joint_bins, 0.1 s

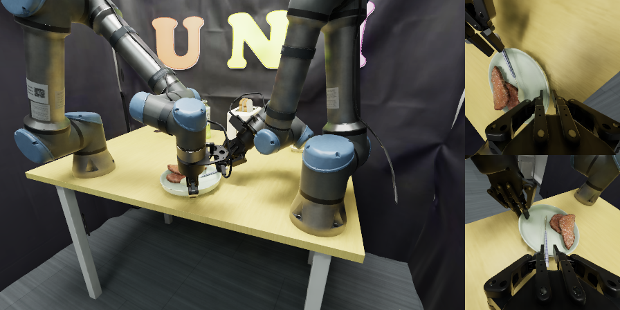R joints -21 -101 -157 19 127 294, 105 -76 63, -42 60 -69, 64 73 24, 22. L joints -179 -110 -114 -60 110 -36, -40 -46 28, 33 23 -92, -77 -50 -40, 22. Camera -614 -402 427, 86 33 -38, 36 -93 1

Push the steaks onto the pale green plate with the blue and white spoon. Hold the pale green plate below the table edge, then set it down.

123 141 129 111 130 123 63 127 131 132 120 128 127 63
